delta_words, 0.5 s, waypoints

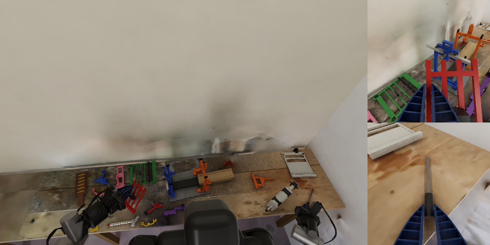R 688 1194 344, 52 54 66, 78 1 -63, 14. L -295 934 368, 61 32 73, 77 0 -64, 8. Camera 1203, -2 76 65, 100 3 0

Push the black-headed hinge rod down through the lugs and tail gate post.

R left 28 up 100 away 25 close 14 L right 0 close 8
